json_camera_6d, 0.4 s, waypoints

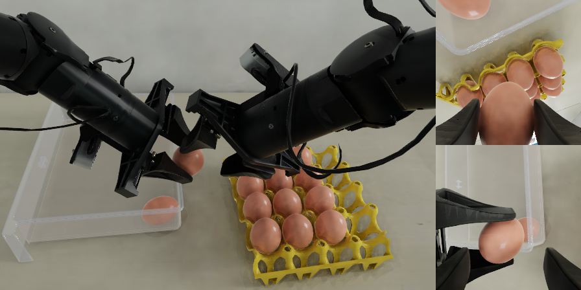R -10 12 443, -65 31 69, 74 46 49, 60. L -45 21 472, 64 50 58, 18 -83 52, 42. Camera 457, 1 -75 -66
{"right": {"position": [-0.010, 0.012, 0.443], "rotation": [0.169, -0.828, 0.534, 0.740, 0.464, 0.486], "gripper": 0.060}, "left": {"position": [-0.045, 0.021, 0.472], "rotation": [-0.749, 0.225, 0.623, 0.183, -0.834, 0.521], "gripper": 0.042}}

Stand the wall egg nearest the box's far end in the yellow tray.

{"right": {"position": [-0.038, 0.019, 0.469], "rotation": [0.169, -0.834, 0.526, 0.734, 0.462, 0.497], "gripper": 0.061}, "left": {"position": [-0.045, 0.021, 0.472], "rotation": [-0.750, 0.223, 0.623, 0.184, -0.834, 0.520], "gripper": 0.037}}
